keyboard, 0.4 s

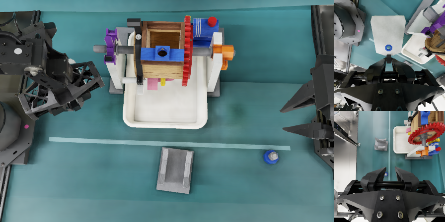R 223 531 152, -57 82 3, 3 -1 100, 30. L -208 599 206, -2 100 0, 87 2 48, 14. Camera 785, -1 95 30, 100 1 0

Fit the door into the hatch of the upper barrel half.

L> d77 r33 s17 i2 e12 j1 x14
